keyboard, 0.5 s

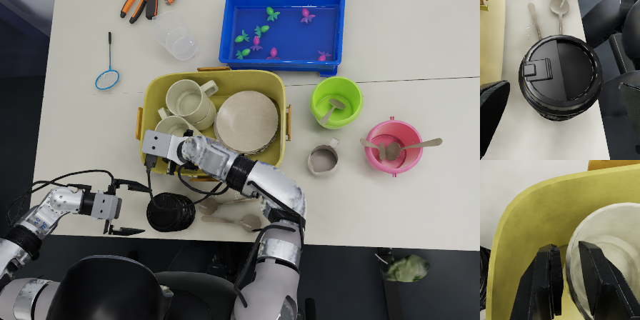R -313 746 148, -74 66 11, 16 1 99, 21. L -359 738 15, 77 62 -11, -13 -1 -99, 83. Camera 874, -18 97 16, 98 18 0

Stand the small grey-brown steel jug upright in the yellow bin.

R> r21 w1
